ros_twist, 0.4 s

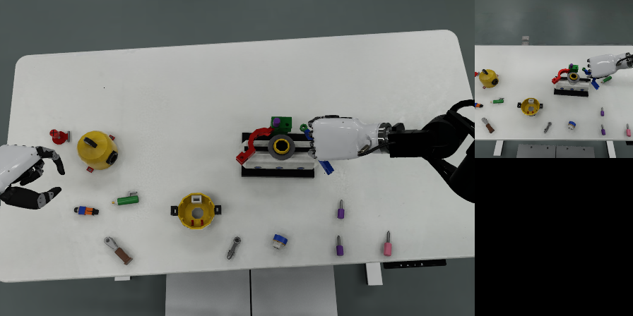R 442 -160 116, 0 0 -100, 0 100 0, 10, tips -41 132 185, -46 165 204, -49 122 151, -69 128 142, -89 134 133. L 349 346 220, -1 -65 -76, 99 -12 9, 23, tips 37 99 198, 41 158 210, 44 111 155, 65 115 148, 87 119 142. Camera 158 27 959, 30 0 -95, 0 -100 0

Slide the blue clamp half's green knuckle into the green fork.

right_twist: {linear: {x: -0.004, y: 0.014, z: -0.001}, angular: {x: -0.02, y: 0.00, z: 0.06}}
right_gripper: {position: 0.000}
right_thumb: {thumb_x: 0.000, thumb_y: 0.000, thumb_z: 0.000}
right_index: {index_x: 0.000, index_y: 0.000, index_z: 0.000}
right_middle: {middle_x: 0.000, middle_y: 0.000, middle_z: 0.000}
right_ring: {ring_x: 0.000, ring_y: 0.000, ring_z: 0.000}
right_little: {little_x: 0.000, little_y: 0.000, little_z: 0.000}
left_twist: {linear: {x: 0.000, y: 0.000, z: 0.000}, angular: {x: 0.00, y: 0.00, z: 0.00}}
left_gripper: {position: 0.025}
left_thumb: {thumb_x: 0.000, thumb_y: 0.000, thumb_z: 0.000}
left_index: {index_x: 0.000, index_y: 0.000, index_z: 0.000}
left_middle: {middle_x: 0.000, middle_y: 0.000, middle_z: 0.000}
left_ring: {ring_x: 0.000, ring_y: 0.000, ring_z: 0.000}
left_little: {little_x: 0.000, little_y: 0.000, little_z: 0.000}
